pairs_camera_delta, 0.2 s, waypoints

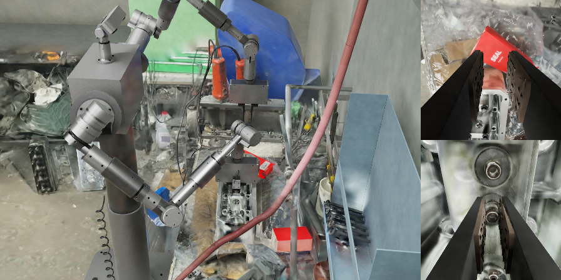R 94 203 1810, 1 83 56, -100 -3 5, 10. L 149 -90 1996, 0 83 56, 100 3 -5, 19. Camera 1301, 0 -83 -56

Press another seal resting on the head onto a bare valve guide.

R: position x=+0 y=+4 z=+2 rotation rx=-0.2 ry=-0.5 rz=+0.1 grip=-5 | L: position x=+0 y=+0 z=+0 rotation rx=+0.0 ry=+0.0 rz=+0.0 grip=-1
